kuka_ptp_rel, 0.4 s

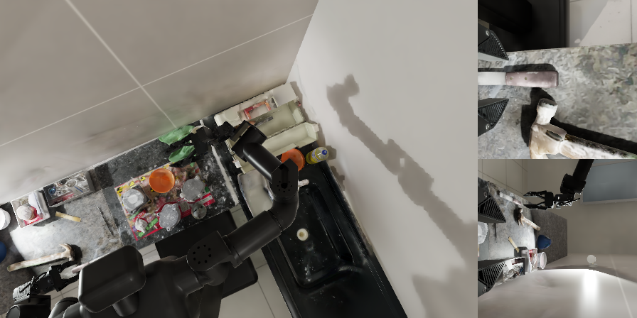R joints -62 -78 86 -96 -68 -25 67, 380 -193 375, -2 98 -21, 100 2 0, 45. L joints 57 45 31 -112 155 9 66, 138 436 71, 1 -25 -97, 100 1 1, 45. Camera 134 -370 1490, 13 -5 -99, -39 -92 0

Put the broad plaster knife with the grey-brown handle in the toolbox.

R: GRIP(45.0)
L: PTP_REL {A1 -1.95, A2 0.17, A3 -3.53, A4 1.85, A5 -1.25, A6 -0.51, A7 -1.91}
L: GRIP(43.8)
